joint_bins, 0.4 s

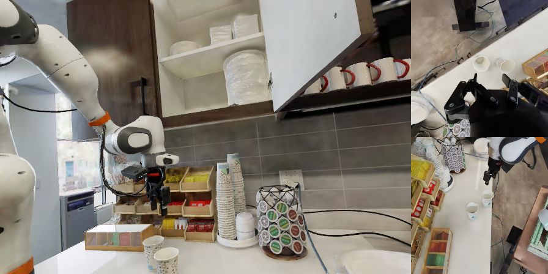R joints 4 -17 1 -156 8 145 4, 410 47 266, 8 8 -99, 9 99 9, 74. Camera 8 -613 461, 72 69 8, 70 -71 -10

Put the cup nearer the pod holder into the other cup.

125 151 117 124 144 150 117 217
